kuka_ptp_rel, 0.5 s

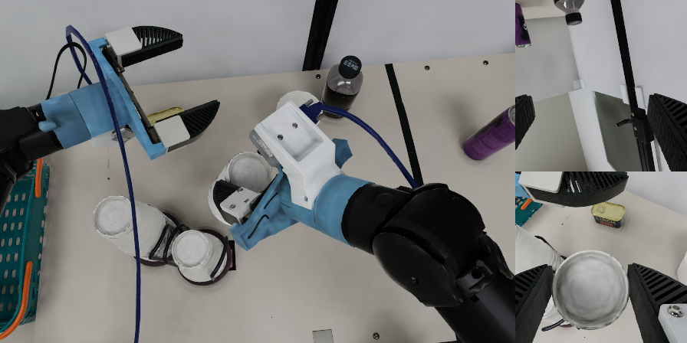R joints 32 77 -82 13 53 -4, 313 -40 288, 50 53 -68, 59 -79 -17, 62. L joints -11 102 -89 -79 53 -78, 455 20 304, 45 -86 -24, 89 40 20, 95. Camera 166 -40 720, 32 -3 -95, -11 -99 -1

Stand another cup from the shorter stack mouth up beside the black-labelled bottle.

R: PTP_REL {A1 -14.65, A2 -0.91, A3 2.48, A4 11.98, A5 -0.97, A6 -8.52}
R: GRIP(52.3)
L: PTP_REL {A1 -1.99, A2 -0.38, A3 1.62, A4 -0.90, A5 1.77, A6 2.12}
L: GRIP(95.2)
